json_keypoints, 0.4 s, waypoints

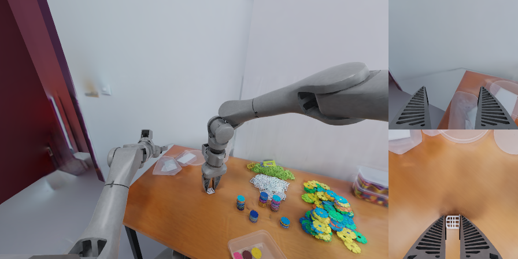R 306 -53 21, 15 5 -99, 33 -94 0, 31. L 508 233 117, 88 1 -47, 1 -100 -1, 119. Base. Camera -241 25 584, 90 -1 -43, -1 -100 0
{"right": {"points": [288.1, -59.2, 139.3, 297.4, -29.2, 20.6, 314.2, -77.7, 20.8]}, "left": {"points": [402.3, 231.8, 172.9, 509.0, 163.6, 116.4, 507.8, 302.3, 117.3]}, "base": [0.0, 0.0, 0.000]}

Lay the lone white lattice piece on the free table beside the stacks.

{"right": {"points": [288.5, -59.2, 139.6, 295.7, -24.4, 20.9, 315.4, -82.8, 21.0]}, "left": {"points": [402.2, 231.8, 172.8, 508.8, 163.6, 116.3, 507.7, 302.4, 117.1]}, "base": [-0.5, -0.2, 0.000]}
